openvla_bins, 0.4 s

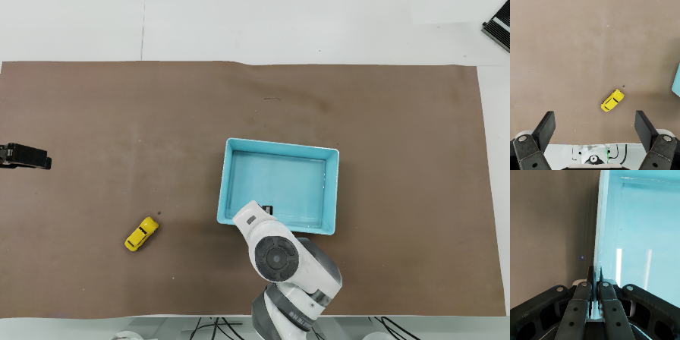R 29 158 775, -2 6 100, 4 -100 6, 5. L -410 -10 496, -1 14 99, 100 0 1, 87. Camera 867, 1 -15 -99

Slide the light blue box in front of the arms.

108 128 132 127 126 117 1 128 128 128 128 128 128 254
